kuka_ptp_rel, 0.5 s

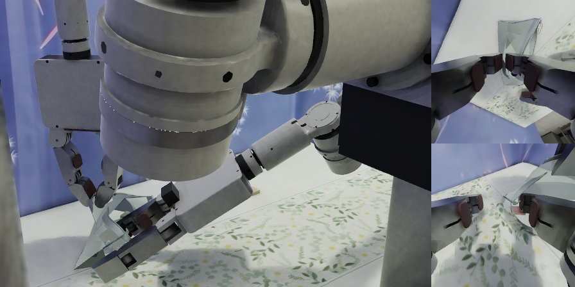R joints -34 96 144 78 -23 -36 -70, 462 281 34, 40 75 -53, 85 -52 -11, 99. L joints 163 -111 -73 -40 154 70 45, 576 242 77, -3 -3 -100, -78 -62 4, 18. Camera -342 628 582, 75 -55 -37, -59 -81 0

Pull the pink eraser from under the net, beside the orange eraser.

R: PTP_REL {A1 0.99, A2 -0.61, A3 -0.72, A4 1.34, A5 1.03, A6 -1.24, A7 -0.40}
R: GRIP(99.5)
